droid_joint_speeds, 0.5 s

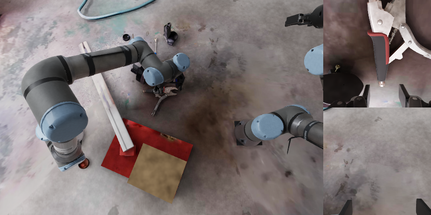R joints -71 -53 -110 -79 82 17, 372 -554 431, 48 2 -88, 0 -100 -2, 88. L joints -145 -115 -93 -83 104 31, 249 28 85, 1 42 -91, -100 -2 -2, 45. Camera -143 -21 1060, 27 0 -96, -1 -100 -1

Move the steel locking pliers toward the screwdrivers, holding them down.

[0.00, 0.00, 0.00, 0.00, 0.00, 0.00, 0.00, 0.02, -0.01, -0.09, 0.11, 0.01, 0.02, 0.48]
